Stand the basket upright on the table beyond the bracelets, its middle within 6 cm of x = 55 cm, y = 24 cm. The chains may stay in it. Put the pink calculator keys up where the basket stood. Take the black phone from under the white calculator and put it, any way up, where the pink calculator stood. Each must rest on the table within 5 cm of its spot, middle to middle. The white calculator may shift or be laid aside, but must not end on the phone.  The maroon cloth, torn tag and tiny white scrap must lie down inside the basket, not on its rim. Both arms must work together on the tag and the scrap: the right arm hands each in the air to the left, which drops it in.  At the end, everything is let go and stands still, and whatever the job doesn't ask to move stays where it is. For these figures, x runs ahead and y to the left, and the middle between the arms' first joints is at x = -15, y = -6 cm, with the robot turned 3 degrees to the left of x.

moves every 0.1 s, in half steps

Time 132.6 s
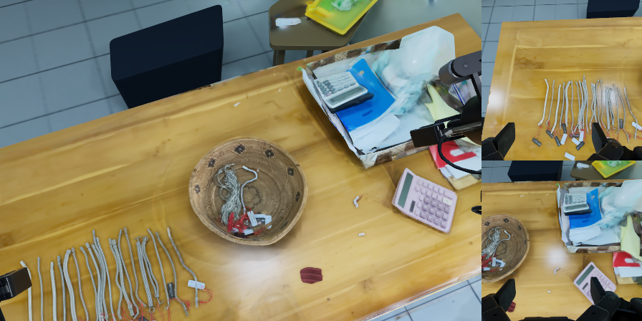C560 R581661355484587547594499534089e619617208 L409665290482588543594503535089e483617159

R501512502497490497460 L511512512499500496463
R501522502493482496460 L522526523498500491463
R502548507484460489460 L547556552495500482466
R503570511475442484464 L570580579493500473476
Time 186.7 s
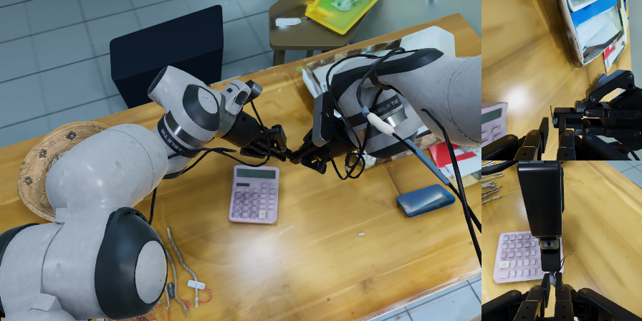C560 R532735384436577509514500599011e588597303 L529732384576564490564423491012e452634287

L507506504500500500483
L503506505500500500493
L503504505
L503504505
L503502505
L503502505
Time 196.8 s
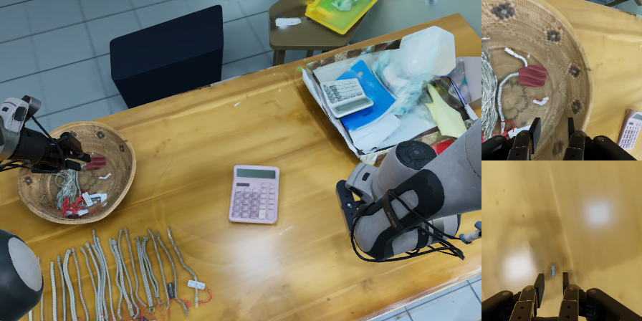C560 R576759347500600500485500599026e589594297 L407738383557580517577440524036e417630275

L498500499
hold
L499506502
L499504504
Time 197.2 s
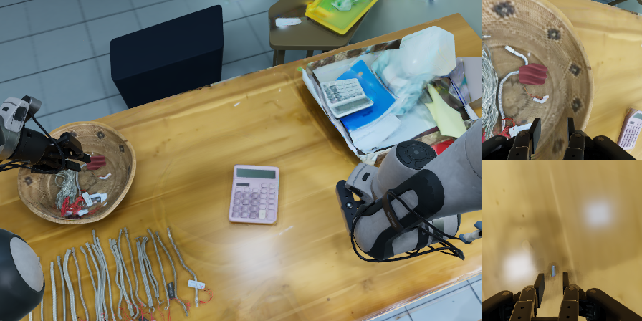C560 R576759347500600500485500599026e589594297 L407738383557581516577441525036e418630275

L498504506
L498502506
L498502506
L498502506
L499502504
L499502504
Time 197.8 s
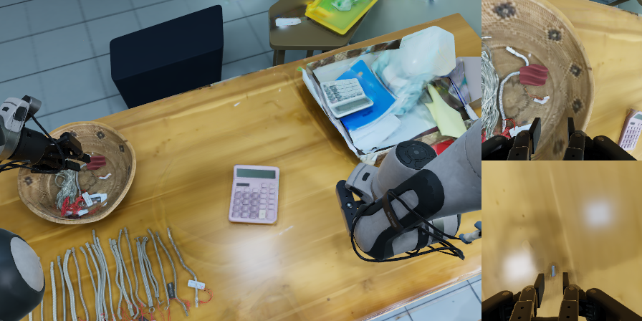C560 R576759347500600500485500599026e589594297 L407738383556581517577441525036e418630275

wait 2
R500502500500504500493
R500506500500506500493
R501508498500510500493
R501510498500514500500
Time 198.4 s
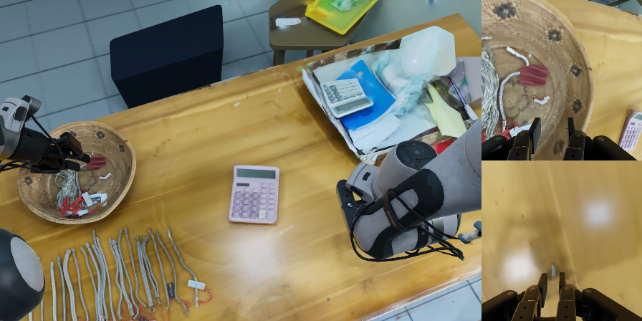C560 R576759347499600500487500599019e589594297 L407738383556581517577441525036e418630275

R501512496500518500500
R501516496501518498500
R499516496501516498500
R501518498501512498500
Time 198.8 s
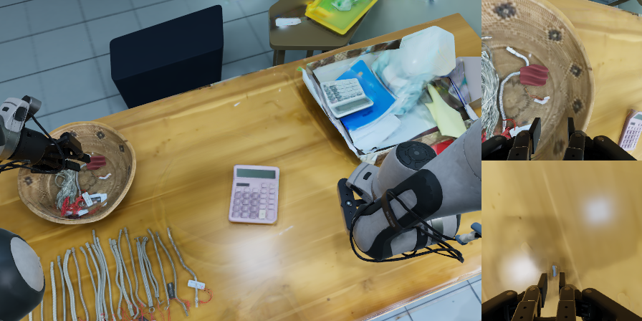C560 R576759346500600499493501600019e589594297 L407738383556581517577441525036e418630275

R502518501500508500500
R504518501500506500500
R503518503
R503518503
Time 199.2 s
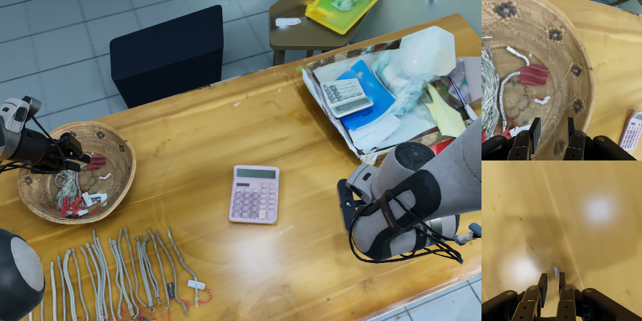C560 R576760346500600499494501600019e589594297 L407738383556581517577441525036e418630275

R503516505
R503516505
R502516507
R502516507
R502514507
R502510507
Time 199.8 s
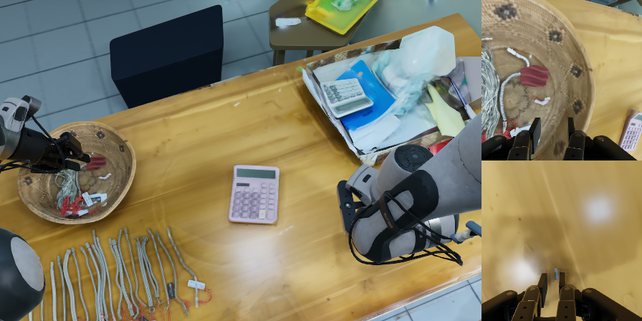C560 R576762346500600499496501600019e588595299 L407738383556581517577441525036e418630275

R502506507
R502502507
hold
hold
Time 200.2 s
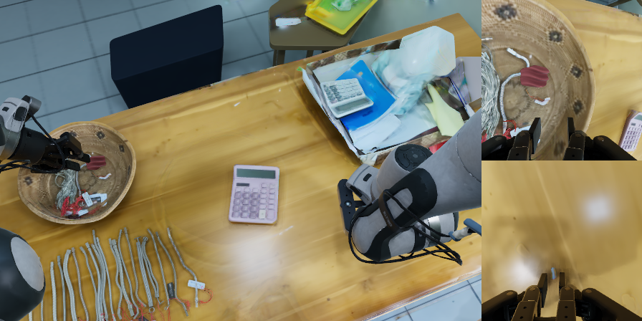C560 R576762347500600499497501600019e588595300 L407738384556581517577441525036e418630276

hold
hold
hold
R499500498500498500481 L521496500501502498484
R499500498500500500481 L542494500501506496484
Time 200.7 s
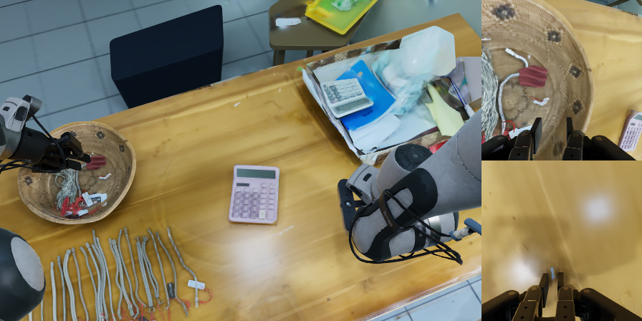C560 R576762347500600499496501600011e588595300 L408738384557581517577441524028e418630276

R499500498500500500484 L589490501500510494487
R499500498500500500494 L628488498500516492500
R499500498500500500494 L658486495499518489500
R499500498500500500494 L670482488499520489500
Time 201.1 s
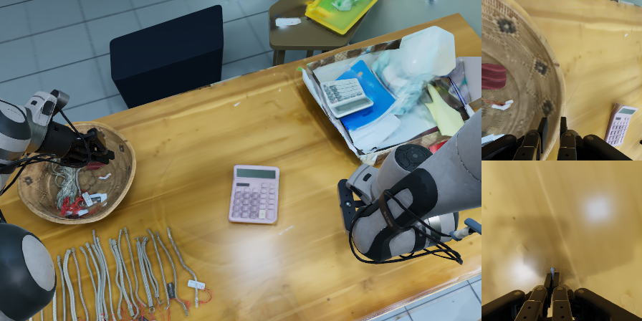C560 R576762347500600500496500600006e588595300 L426737387562577513575437517019e421630277

R499490498 L670476484498520491500
R499478498 L664474482500518492500
R496448501 L660472481500518494500
R493418504501502502494 L656474480500518494500
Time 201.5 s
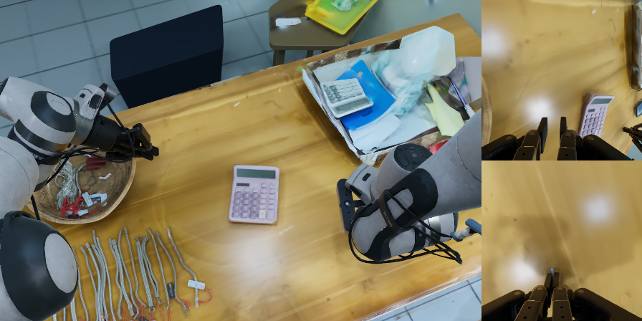C560 R576761347500600499496501600006e588595299 L453735388568573506572432509019e428629279

R461406534503504520494 L656474482500518494500
R428404560502510534494 L655476483500516494500
R396414582502510549494 L656478486500516494500
R370424599503508559494 L656480488500516494500
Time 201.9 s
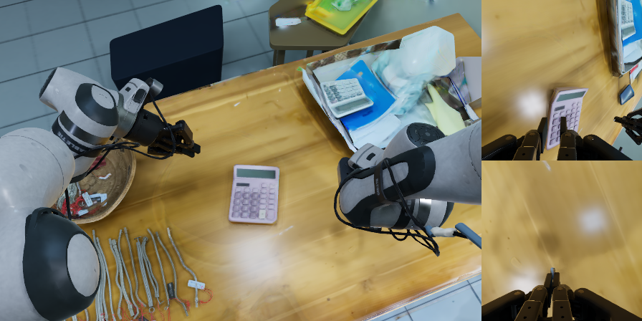C560 R569750354487599501503499600006e589591290 L478731387573569499569427500019e434628281

R354432611504508564494 L657482490500514494500
R349438616503506566494 L656486494498514493500
R355446616504506564494 L652490499498514493500
R365454612503506559494 L651492505498512493500
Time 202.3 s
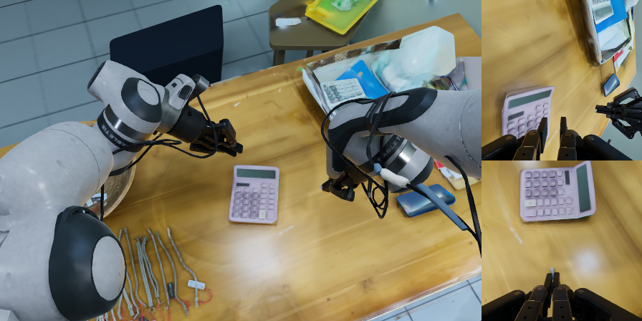C560 R549741369458591505510499599006e588593293 L503728385575565492565424492019e441629284

R382464601503506553494 L632500506497508495500
R397468588505504547494 L613508504
R420476566504502537494 L587512503
R437478550504500528494 L566512501
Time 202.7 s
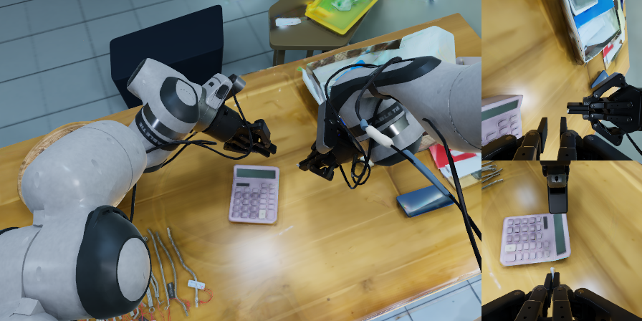C560 R536738381442581507515502599006e587596301 L520728385576564488563423490019e447632286

R457482531505498518494 L545510503
R467482519506496514494 L529506502
R474482511505496510494 L515504505
R479482508505496510494 L507502504
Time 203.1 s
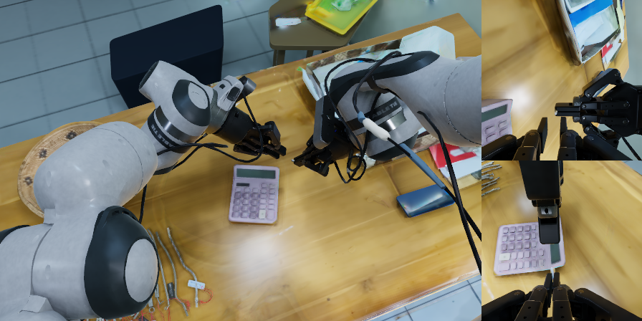C560 R534738383439579508515502599006e587597303 L525729384576564488563423490019e449633287

R479482506505496510494 L505500506
R481482507505496510494 L505500506
R486486506504498507494 L505500506
R491490503 L503502503
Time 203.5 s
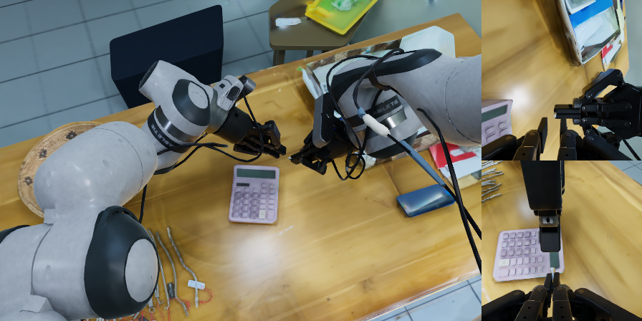C560 R532736384436577508514501599006e587597303 L525729385576564489563423491019e449633287

R496494501 L503502503
L504502501
hold
hold
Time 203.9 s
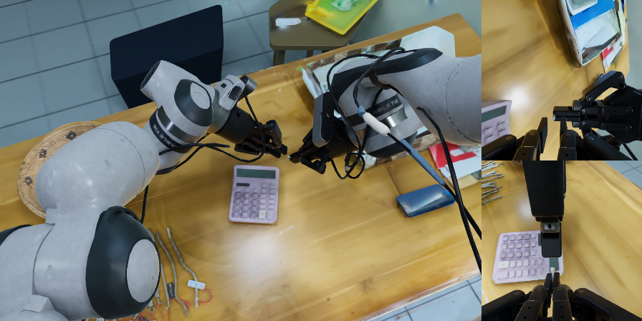C560 R532736384436576509513500599006e587597303 L526729385576564489563423492019e450633287

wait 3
L502506499
L509512498
L509512498
L511514499
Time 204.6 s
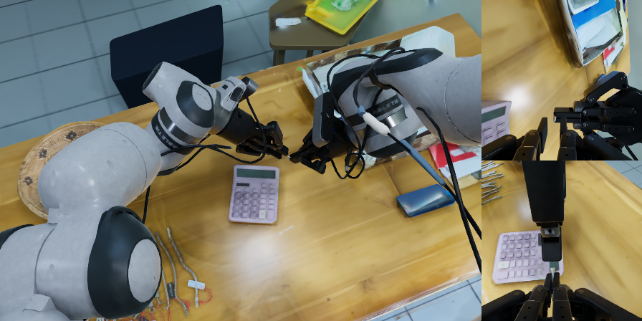C560 R532736384436576509513500599006e587597303 L526731385576564489564423492019e450634287

L513512500
L513512500
L513510500
L513508500
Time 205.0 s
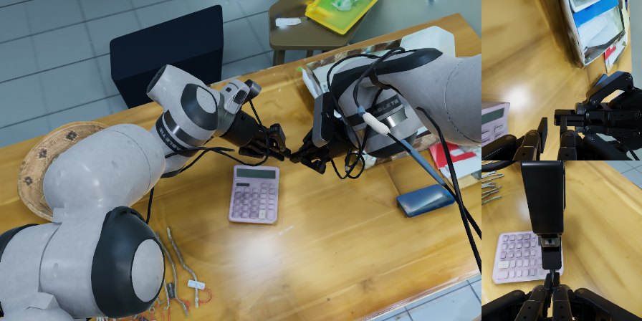C560 R532736384436576509513500599006e587597303 L528732384576564489564423492019e451635288

L508506500
L506504502
L506502502
L506502502
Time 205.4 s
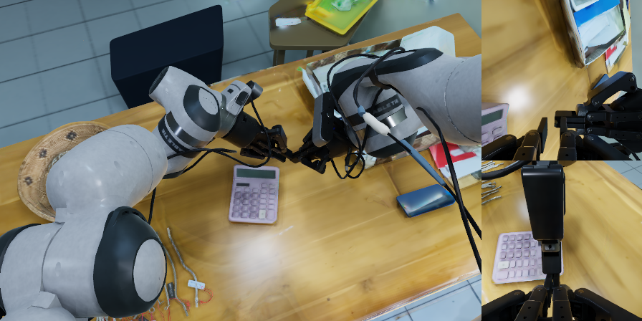C560 R532736384436576509513500599006e587597303 L529733384576564489564423492019e451635288

L506502502
L506502502
L504500501
L504500501
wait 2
L502500501501500498480
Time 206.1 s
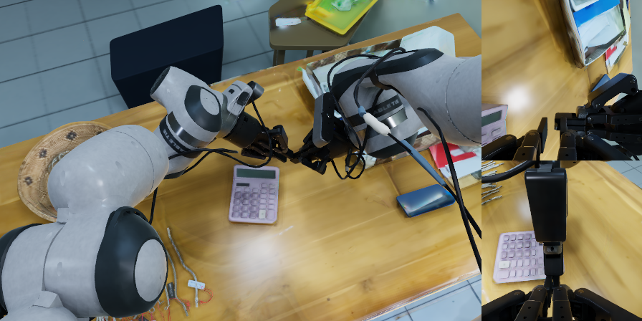C560 R532735384436576509513500599006e587597303 L529733384576564489564423492018e452636288

L502500501500500500480
L500500500502500501483
L500500500502500501493
hold
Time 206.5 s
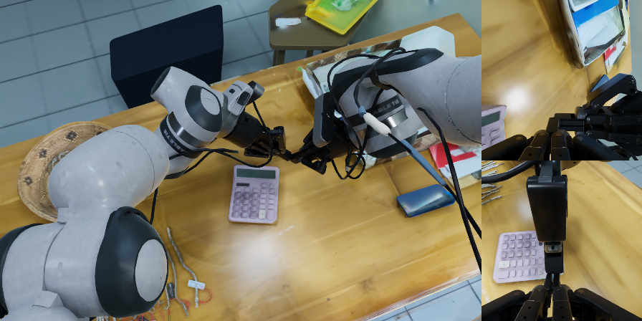C560 R532735384436576509514500599006e587597303 L530733384576564489564423492002e452636288

hold
hold
hold
hold
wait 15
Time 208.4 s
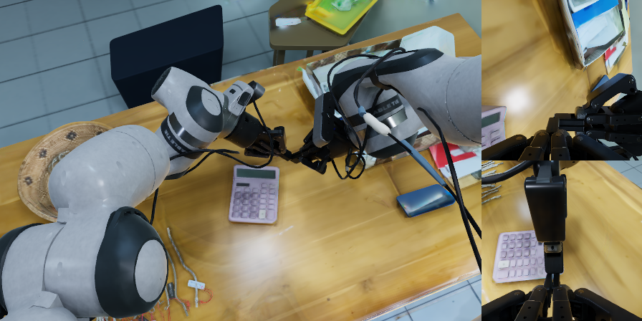C560 R532736384436576509514500599006e587597303 L530733384576564490564423491002e452635288

R498500499500498500520
R498500499500498500520
R498500499500498500519
R501500502501500498509 L504494493
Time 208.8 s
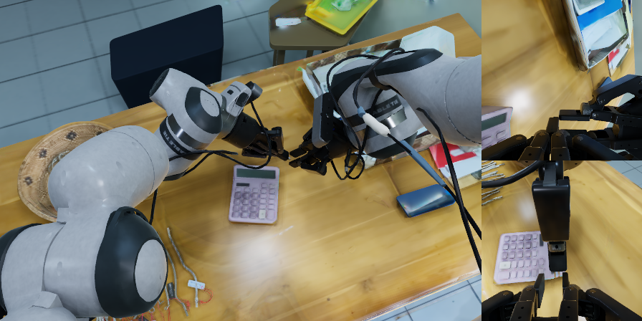C560 R531735383436576508513500599026e587597303 L528735385575565491565424492002e452635288

R503500503 L509490492
R505500504 L511490493
R505500504 L511490493
R505500504 L509490492
R505500504 L508492494
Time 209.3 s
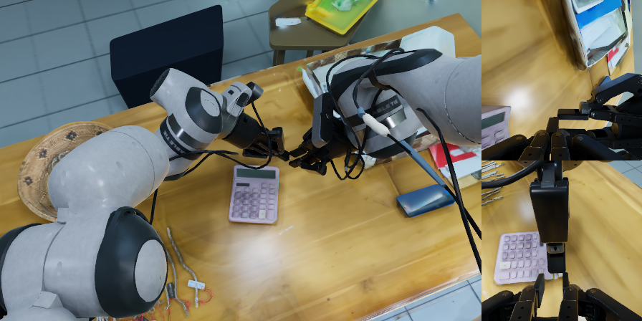C560 R531735383436576508513500599026e587597303 L529734385575565490564424492002e452635288

R505500504 L506492495
R503502503 L502496499
R503502503
R503502503 L497500503
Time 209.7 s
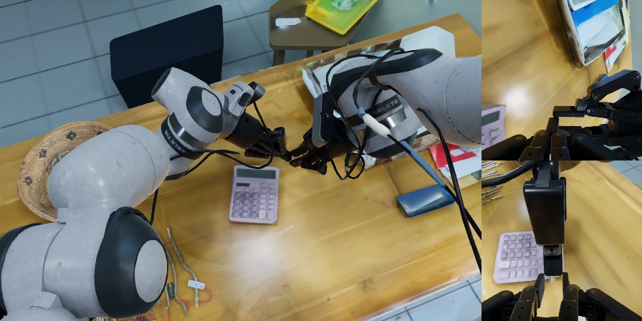C560 R532735384436577509513500599026e587597303 L530733384576564489564423491002e452635288

R513510500 L497500503
R521518498 L497500503
R546530499 L476502503
R567540499499498498500 L455502503499496502498
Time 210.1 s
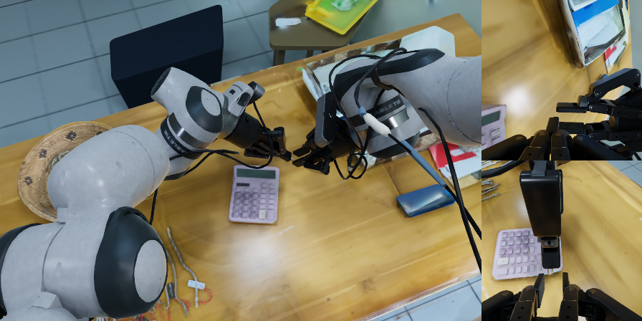C560 R535736384437577509515500599026e588597303 L529733384576564490564423492002e451635288

R592510519498498491500 L405504503499492504498
R607476540498496487500 L366506502498488508498
R610438558497498482500 L337506495499486510498
R607410567495500482500 L326504490499484510498
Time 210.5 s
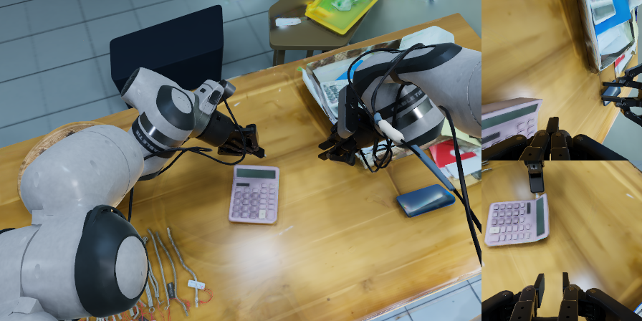C560 R552734390445583508513499599026e591596302 L511734387575566495566425496002e445633286

R601398568495500482500 L327504484499484510498
R598398563494500484500 L332504482499484512498
R585416552494500486500 L337506481497486512498
R575434543493500488500 L341506482497486512498
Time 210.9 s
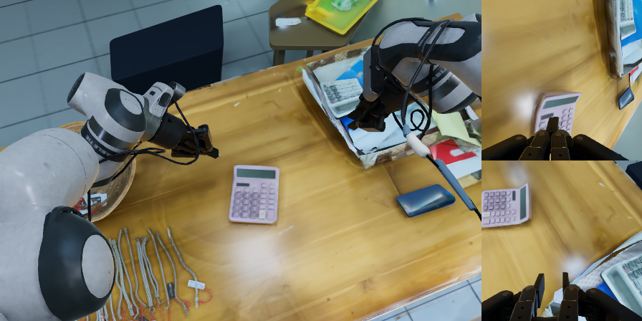C560 R567719401455589508514498599026e594594297 L484735387572570501570428503002e437628282

R552458528494498492500 L340506484499486512498
R534476518493498494500 L339508486499486512498
R517492507494498498500 L338510485499486512498
R506500500494498500500 L338510485499486512498
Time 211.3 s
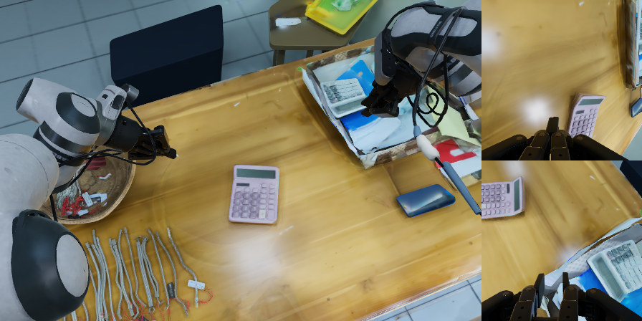C560 R572714405459591508514498599026e595593296 L458735387568573507572432510002e430627279

R501504496495498503500 L337512487499488512498
R501506496495498503500 L338510491497488512498
R501506496495498503500 L337510495497488512498
R501506496495498503500 L337510502499488512498
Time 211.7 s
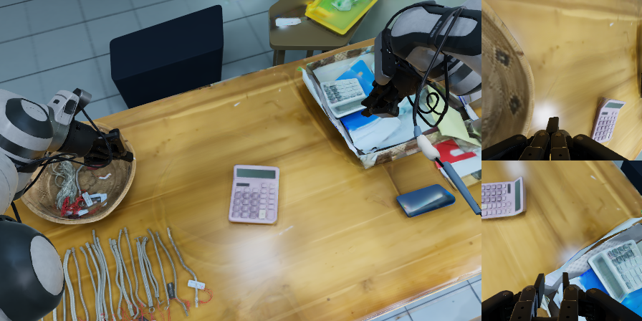C560 R572714404459591507514499599026e595593297 L433735385563576513575435517002e424627276

R502506499 L338516506499488512498
R502506501 L337522508497486512498
R501506502 L361544511497490510498
R499506504 L384562511496492507498
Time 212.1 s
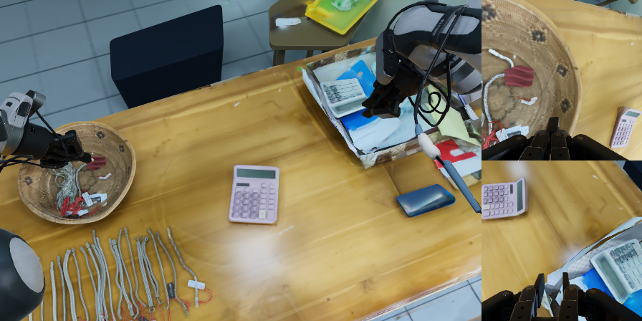C560 R573714404458591506514500599026e595594297 L409735385558579517576439522002e418630275

R499504504 L427588514496496505498
L458608517
L478608517
L485602516
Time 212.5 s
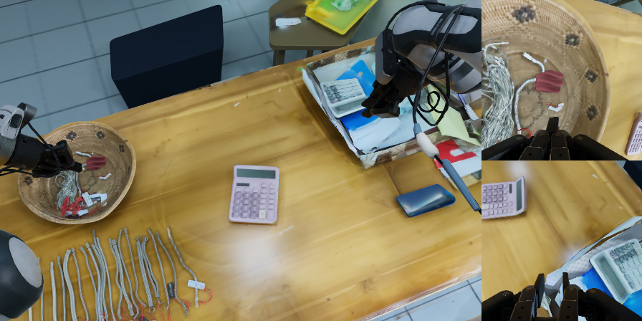C560 R573715404458591505514501599026e595594298 L403746384558580517576439525002e414638278

L484580518
L484560518
L484540518502500507498
L487528517502500507498
